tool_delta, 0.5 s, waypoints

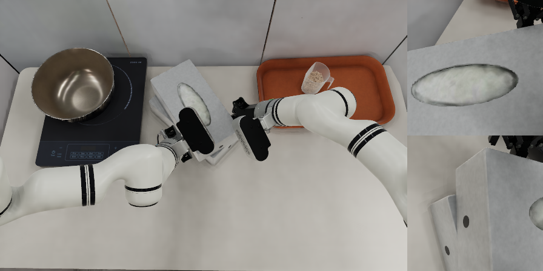R 60 746 348, -42 84 35, -46 -53 72, 0. L -74 748 286, 10 85 52, 49 41 -77, 0. Camera 858, -3 93 37, 100 3 0

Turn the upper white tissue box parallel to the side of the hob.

R512496500500500506500 L505500500498503505500
